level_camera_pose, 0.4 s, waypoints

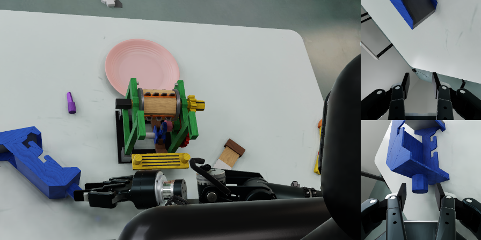R 20 804 245, -87 50 4, 43 71 56, 45. L -261 699 269, -29 64 72, -40 60 -69, 41. Camera 857, 23 85 47, 96 -27 0
R505701311413550504543571556045 L435675317471564572460560431041

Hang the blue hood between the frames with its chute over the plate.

R502703311413550504543571556046 L435675317471564572460560431042
